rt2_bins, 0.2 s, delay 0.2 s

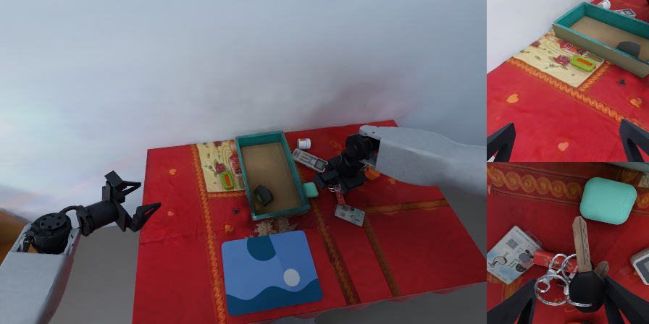R 488 -288 89, -1 0 -100, 96 28 -1, 55. L 478 278 188, 55 -67 -50, -77 -63 1, 89. Base. Head -8 56. Camera 171 53 775, 54 -7 -84, -13 -99 -1

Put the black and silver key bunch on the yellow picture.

0 132 141 122 125 131 129 139 128 128 128 128 128 128 2 128 128 128 128 128
